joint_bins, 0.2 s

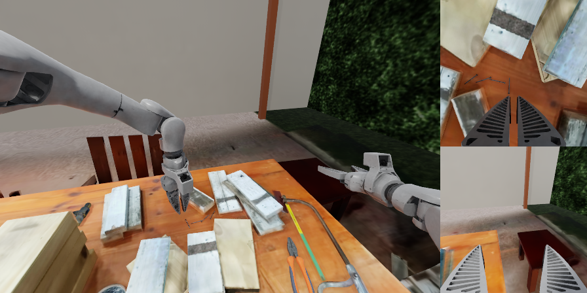R joints -78 -14 30 -130 12 -55 22, 469 -432 190, 95 0 -32, 0 -100 0, 119. L joints -46 33 140 -92 -16 -11 -56, 376 177 74, 1 1 -100, -56 83 1, 13. Base. Camera -119 25 589, 89 0 -45, 0 -100 -1

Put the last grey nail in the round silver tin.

128 128 128 128 128 128 128 253 143 120 126 144 134 118 134 30 128 128 128
